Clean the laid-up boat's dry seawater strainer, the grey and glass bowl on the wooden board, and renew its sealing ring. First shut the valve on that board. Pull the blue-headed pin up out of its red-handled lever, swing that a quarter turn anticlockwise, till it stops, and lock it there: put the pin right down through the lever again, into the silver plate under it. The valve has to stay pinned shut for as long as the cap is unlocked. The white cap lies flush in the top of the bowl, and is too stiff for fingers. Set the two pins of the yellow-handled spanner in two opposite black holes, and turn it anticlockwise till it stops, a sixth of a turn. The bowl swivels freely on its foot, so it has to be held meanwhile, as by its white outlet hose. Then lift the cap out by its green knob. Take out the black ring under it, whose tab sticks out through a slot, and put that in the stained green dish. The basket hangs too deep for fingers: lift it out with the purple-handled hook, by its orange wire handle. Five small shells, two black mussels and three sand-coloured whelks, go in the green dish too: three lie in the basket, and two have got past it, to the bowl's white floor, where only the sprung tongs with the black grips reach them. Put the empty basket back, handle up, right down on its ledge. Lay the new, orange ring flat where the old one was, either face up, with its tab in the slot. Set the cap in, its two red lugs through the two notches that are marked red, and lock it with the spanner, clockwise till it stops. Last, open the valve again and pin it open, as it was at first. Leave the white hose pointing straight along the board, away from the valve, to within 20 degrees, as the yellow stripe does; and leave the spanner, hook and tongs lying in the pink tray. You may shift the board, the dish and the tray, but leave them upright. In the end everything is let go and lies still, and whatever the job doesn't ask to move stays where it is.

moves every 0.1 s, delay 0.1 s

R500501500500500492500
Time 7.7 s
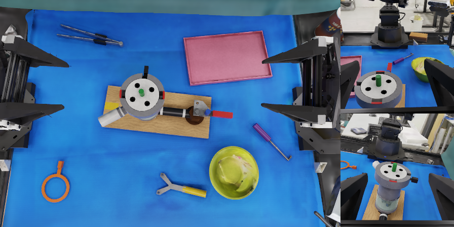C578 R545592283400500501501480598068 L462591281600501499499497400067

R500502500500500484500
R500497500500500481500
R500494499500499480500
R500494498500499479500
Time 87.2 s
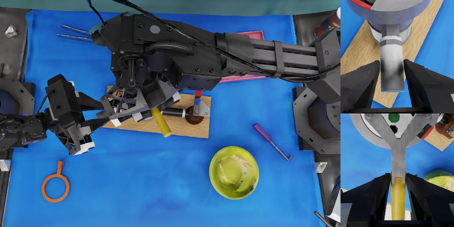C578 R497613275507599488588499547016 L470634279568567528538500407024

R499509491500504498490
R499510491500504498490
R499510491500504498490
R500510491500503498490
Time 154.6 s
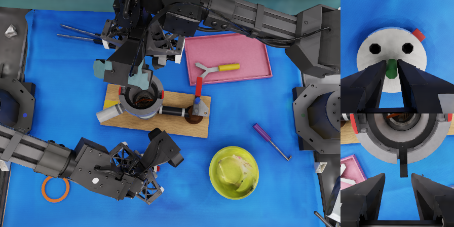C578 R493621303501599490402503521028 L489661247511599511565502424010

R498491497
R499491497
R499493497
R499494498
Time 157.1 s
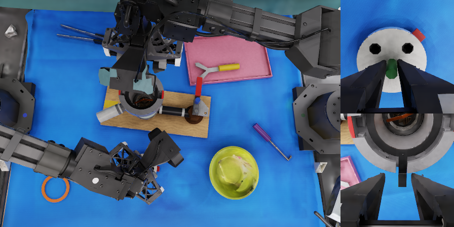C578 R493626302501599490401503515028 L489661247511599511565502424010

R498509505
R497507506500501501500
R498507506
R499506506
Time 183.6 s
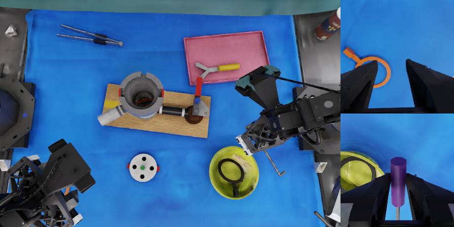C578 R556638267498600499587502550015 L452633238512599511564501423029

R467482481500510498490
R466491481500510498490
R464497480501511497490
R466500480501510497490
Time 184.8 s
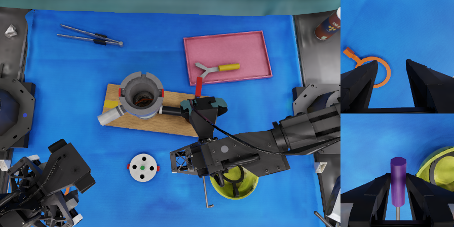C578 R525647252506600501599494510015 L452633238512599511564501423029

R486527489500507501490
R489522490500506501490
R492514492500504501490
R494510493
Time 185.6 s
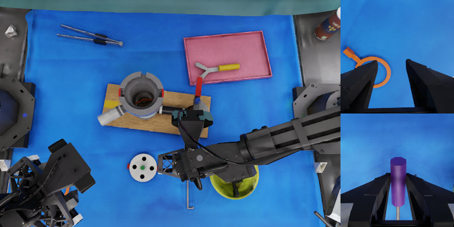C578 R518660249505600500600495501015 L452633238512599511564501423029

R498507495
R499508495500500502490
R500507496
R501504496
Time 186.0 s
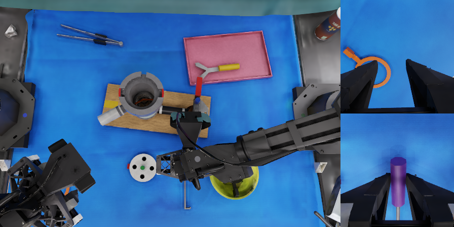C578 R517663249502600500600498501015 L452633238512599511564501423029

R502502497
R503501498
R502500497
R503500497
R503500497
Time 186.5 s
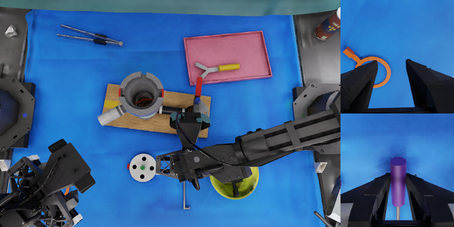C578 R517664248502600500600498500015 L452633238512599511564501423029

R503500498
R502500499
hold
hold
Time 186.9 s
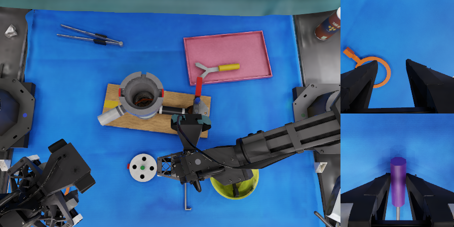C578 R517664248503600500600497501015 L452633238512599511564501423029

hold
R500499500499500500514
R499498500499500501509
R499498500499500501507
R499498500
R499498500
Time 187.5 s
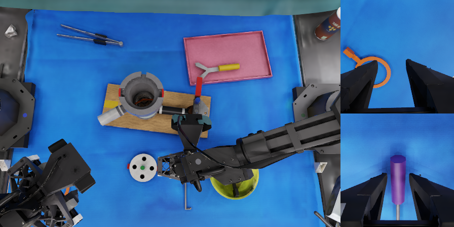C578 R518665248502600500600498500024 L452633238512599511564501423029

R499497500
R499497500
R499498501
R496491499500500502500
R493482498499500503500
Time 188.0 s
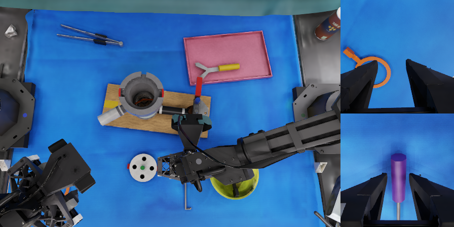C578 R517664247502600499600498500024 L452633238512599511564501423029

R493476498499500503500
R492472498499500503500
R490467505500504504500
R488462510500507505500
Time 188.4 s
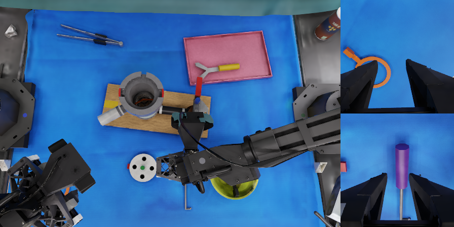C578 R516657247499600499600501500024 L452633238512599511564501423029

R486459515500510505500
R488470514500509504500
R487472517500510504500
R484469519500512505500
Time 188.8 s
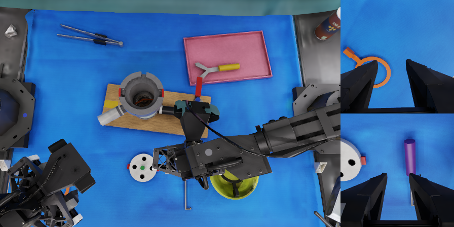C578 R513646251495600499600505492024 L452633238512599511564501423029

R482463523500514506500
R486473518500511505500
R486474518500511505500 L506500487498495501500
R484471519500512505500 L513501473495492501500
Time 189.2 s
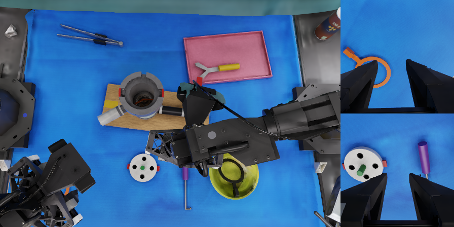C578 R510637257490600500597509479024 L452633238511599511565501424029

R481465524500514507500 L518500464493489501500
R485473519500511505500 L513499472494493500500
R486473519499510505500 L521498482494493500500
R485471520499512506500 L532498488493491501500
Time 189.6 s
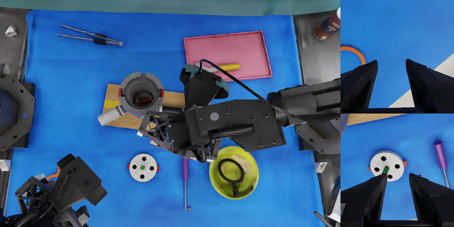C578 R505628263485599502593514466024 L457633229509599506572498431029

R482465524499514507500 L541499492492488501500
R486473519499511505500 L533498498494490500500
R485476522499510505500 L532497502494490500500
R482475525499512506500 L537497504494490501500
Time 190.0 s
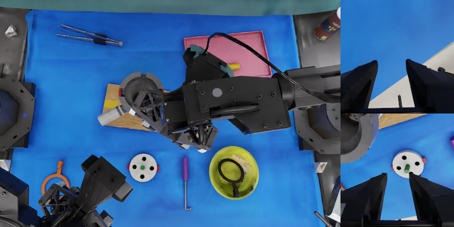C578 R501619269481598503587518454024 L468634226507600500579495439029

R479473530498514507500 L543498507493488502500
R484481525499511505500 L534497507494491501500
R484489526499510503507 L533496507494491501500
R482494529498511503507 L537495505493490501500
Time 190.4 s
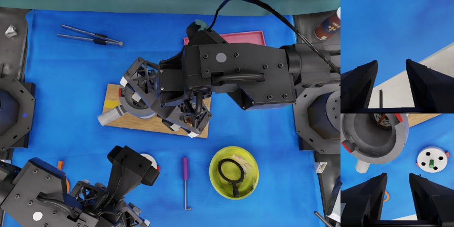C578 R497611277474596504579524443025 L480634227505600495586493450029

R479495535498514503505 L542495507493489501500
R484499529498511501500 L533494507494491501500
R483501528498511502500 L533495508494491501506
R480504529497511503500 L536494506493490501506
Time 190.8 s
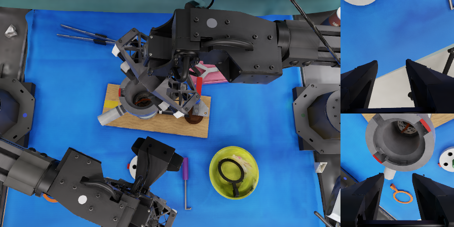C578 R492608286471596505570525433031 L491635229503599489591492460030

R478505535497513503500 L542494508493489502500
R482505529498510502500 L533493508494491501500
R481504529497511504506 L531496511494490502500
R477505531497512505506 L533501514493489503500
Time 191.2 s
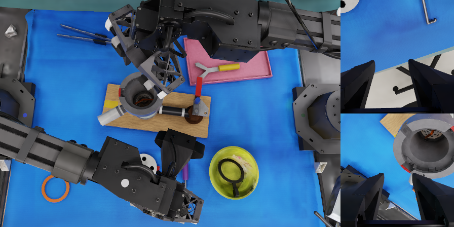C578 R487608296468595506560525424032 L503636230501598483595493470034

R473504537496514506500 L537504518493487504500
R481504529497510504500 L526499515495491502500
R483509528497510504500 L515506519495491502500
R481512529496511504500 L507513522494490504500
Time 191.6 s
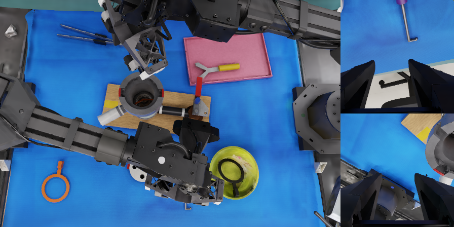C578 R481609305464593507549525416036 L512640235498597477598497481034

R478516533496512505500 L506521528493488506500
R484512527497510504500 L504514525495490504500
R486516526496510503507 L504517521496491503500
R484523525495511504507 L502523516495491502500
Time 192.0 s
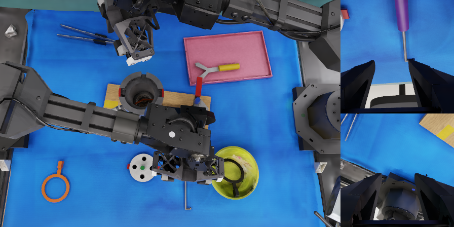C578 R476612314461592508537524410037 L514647243495596471600502492034

R482530527495512504500 L501531517494490503500
R487522522496510503500 L502521516496492502500
R488524523496510504500 L504507510497496499500
R485527522496511506500 L505497504498499497500
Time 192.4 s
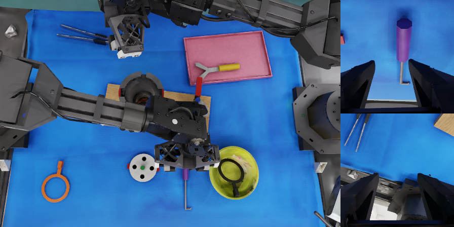C578 R471620321458591508526520405042 L515657247495594467600506501034

R484534525495513507500 L506494500498499496500
R490528519496509504500 L504494501499499497500
R490529520495509504500 L502494502
R487533521494511505500 L500494502
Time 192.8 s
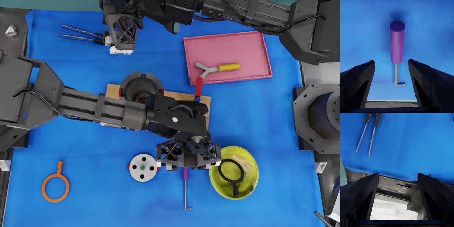C578 R467628327452587510513518402042 L516658247498594466600503501034

R485538525494513506500 L500493502
R490529519496509504500 L501494501
R490528519495509504500 L501494501
R488532520494510505500 L501493501
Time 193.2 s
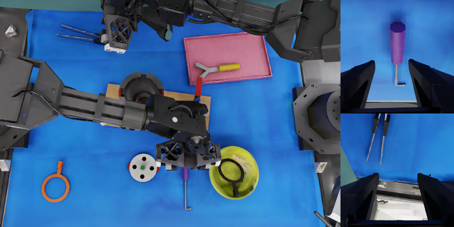C578 R463637333448585511501513401042 L516658247498594466600503501034

R487535523493511506500 L501494502
R489524519495509506500 L501494501
R490518517496507506500 L502493501
R490516513497506506500 L502494502
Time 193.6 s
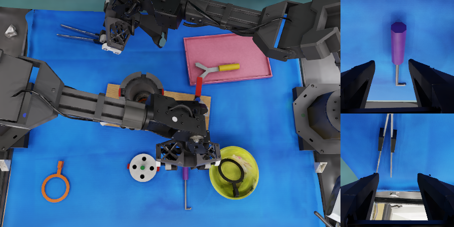C578 R460647338445583510490506401042 L516658247497594466600503501034

R490516511497506505500 L501495501
R491513511498505505500 L501497500
R493511511498505504500
R494509510498504504500
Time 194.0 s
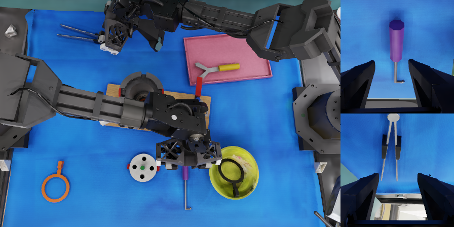C578 R457653340442581511486503401042 L516656247499594466600502502034

R495507510499504503500
R494506509499504503500
R495507509499503503500
R495507508499503503500
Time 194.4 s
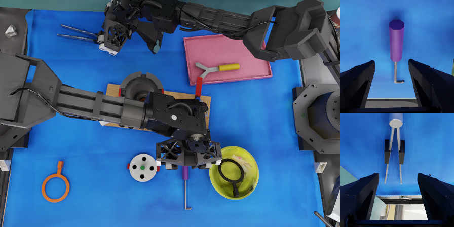C578 R456655342440579512483502402042 L516656247499594466600502502034

R496504508499503503500
R498502507499502502500
R498500505
R498499506
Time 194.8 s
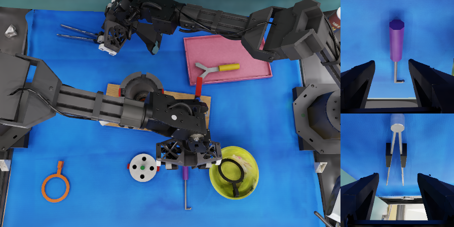C578 R456657342439579512481501402042 L516656247499594465600502502034

R498500505
R499500506
R499500505
R499500503
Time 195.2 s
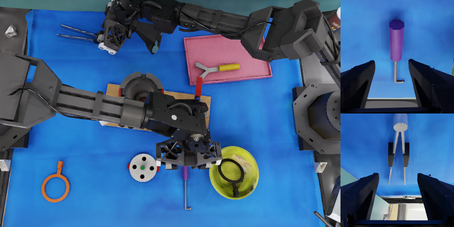C578 R455657343439578512481501402042 L516656247499594465600502502034

hold
hold
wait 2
R492506498 L502509496500501500495
R486511497500501500500 L503515493500502501495
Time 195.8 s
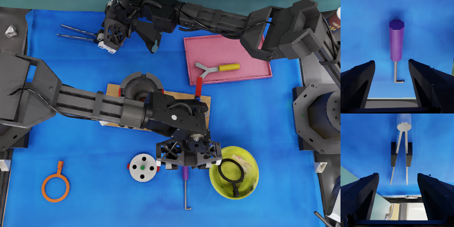C578 R455657344438578513480500402042 L516656247499594465600502502033

R487513496 L502519492500503502500
R492514494 L500521494500502502500
R495513492 L499520495
R497512492 L499518496
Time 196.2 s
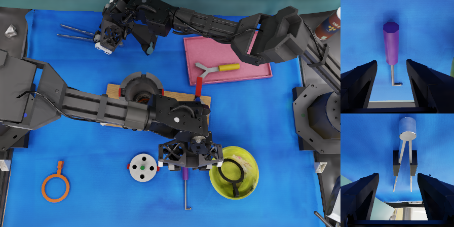C578 R452662346439578514478500403042 L518659247499594465600501500030

R498510492 L498517497
R498508492 L497516496
R499508491 L497517496
R499507491 L497519497
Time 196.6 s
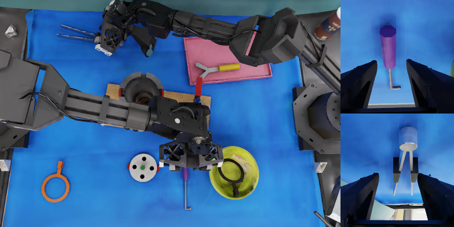C578 R451664346438577514477500403042 L518660246500594465600501500030

R498504492 L496521497
R498503492 L496519497
R498502493 L496517497
R498498495 L495515497
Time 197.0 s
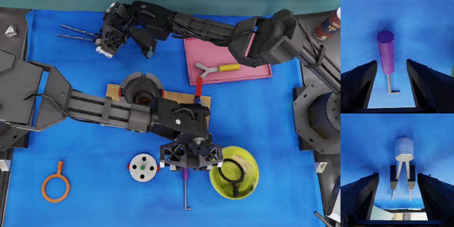C578 R452665345439578514478500402042 L519662246500594465600500500030

R498498496 L495514497
R498498497 L496513497
R498498496 L496513497
R499499497 L497509498
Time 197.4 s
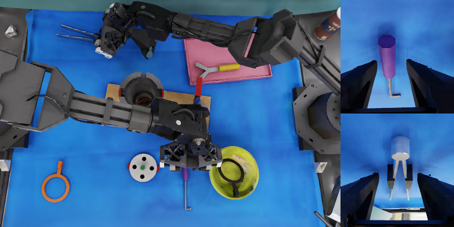C578 R451665344439578513478500402042 L518664246499594465600502500030

R500499499500500500475 L498505498
R500501500500500500475 L499502499
R500499500500500500486
hold
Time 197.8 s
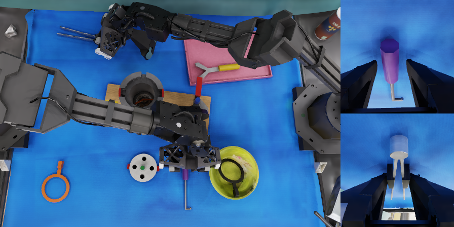C578 R451665344439578513479500402021 L518666245497594465600503500030

hold
hold
L500500501500500499471
L500500500500500499471
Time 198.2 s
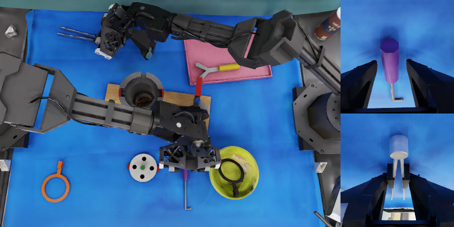C578 R451665344439578513479500402021 L518666245498594465600502500023

L500500500500500500485
L499500500500500500486
L500499500500500500486
L499500500500500500486
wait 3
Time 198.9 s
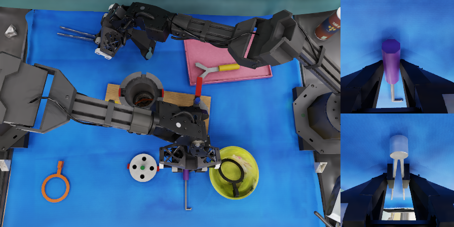C578 R451665344439578513479500402021 L518666245498594465600502500015

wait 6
L505478503502503495490
L511458506503505489490
L512444511506508484490
L510440514508510482490
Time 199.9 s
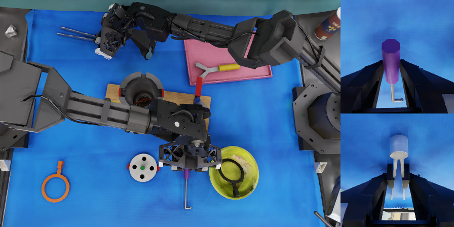C578 R451665344439578513479500402021 L519660247502595468600497495015

L510443520510511482490
L510446522511511482490
L510446524511511483490
L509447525512511483490
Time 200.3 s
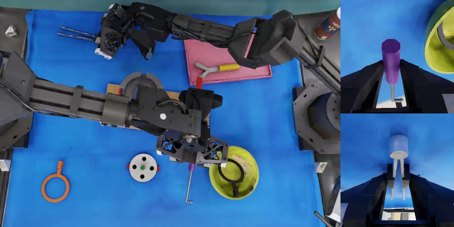C578 R451665344439578513479500402021 L521644253516596479596480479015

L508447526513511483490
L509447527513511484490
L506448529514511485490
L504450532514510486490
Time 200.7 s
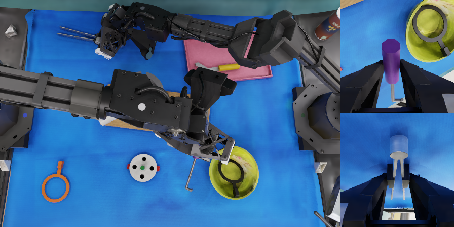C578 R451665344439578513479500402021 L522628260530595490586469460015

L499451536515510486490
L496454539515509487490
L492456540516510487490
L489459542516509487490
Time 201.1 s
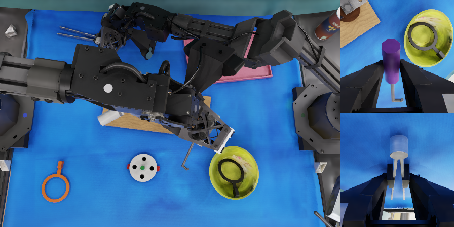C578 R451665344439578513479500402021 L521614270542591501574467442015

L487462542517509487490
L485463542517509487490
L485465542518509488490
L485465542518508488490
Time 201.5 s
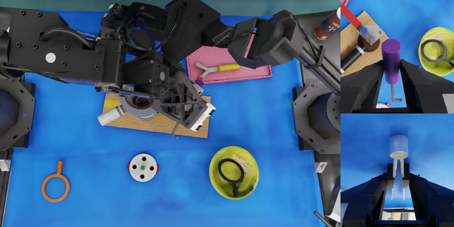C578 R451665344439578513479500402021 L515602282554583512560471426015

L481467540518508489490
L477469537519508490490
L472478524517507492490
L473487512515506494490
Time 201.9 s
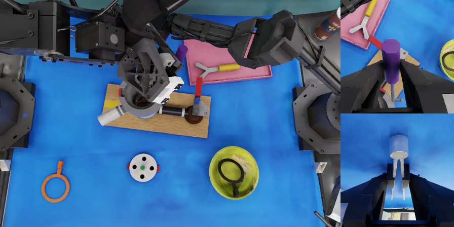C578 R451665344439578513479500402021 L507592294565573522548483414015

L477493503512505496490
L484496500509504498490
L491501496507504497490
L495505495506503496490
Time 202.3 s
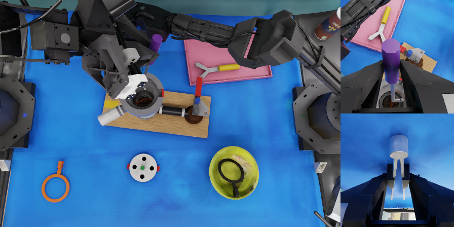C578 R451665344439578513479500402021 L497589296569567528543493410015

L498507494505502496490
L500506495505502496490
L501506496504502496490
L501505496504502496490
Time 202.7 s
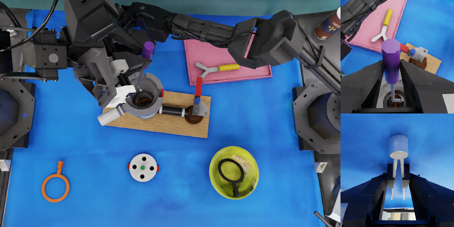C578 R451665344439578513479500402021 L495592294572562530541497409015

L500505496504502497490
L501504496503502497490
L503503497
L504502499
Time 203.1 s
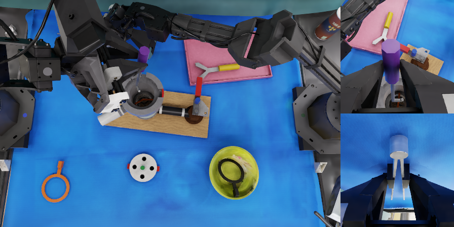C578 R451665344439578513479500402021 L493593294575559532540499408015

L505500499
L505501499
L505500499
L505500499
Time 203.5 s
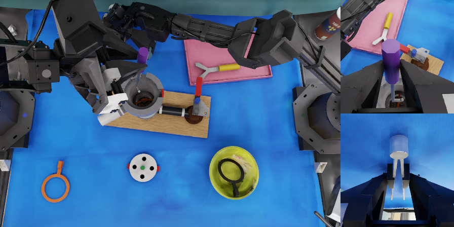C578 R451665344439578513479500402021 L493593293575558532539499408015

L505501499
L505501500
L504500500
L503499500
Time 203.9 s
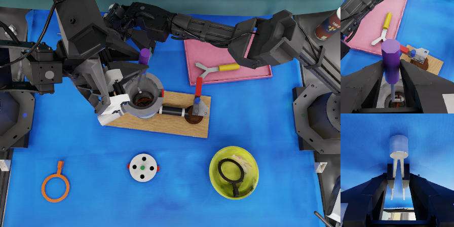C578 R451665344439578513479500402021 L494594293575558531539499408015

L501498500
L500498501
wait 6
L497500499499499505490
L494500498497499509490
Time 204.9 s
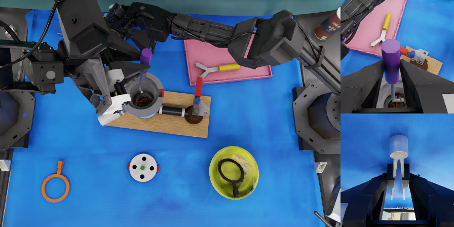C578 R451665344439578513479500402021 L494594293575558531539499408015

L494500498497499509490
L496501500498500505490
L499500500
hold
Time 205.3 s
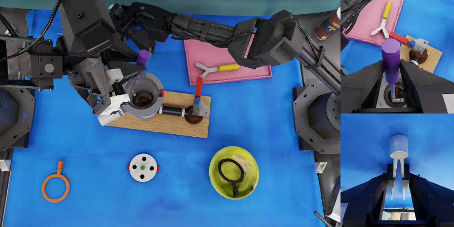C578 R451665344439578513479500402021 L493593292570565529539500408015

hold
L500501502
L500501502
L499500502
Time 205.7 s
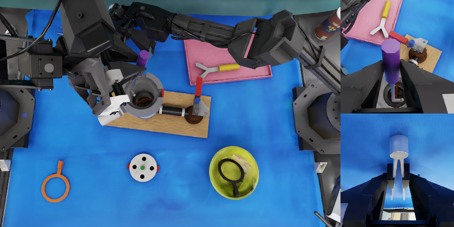C578 R451665344439578513479500402021 L493593292570565529539500408015

L499500502
L499500502
hold
hold
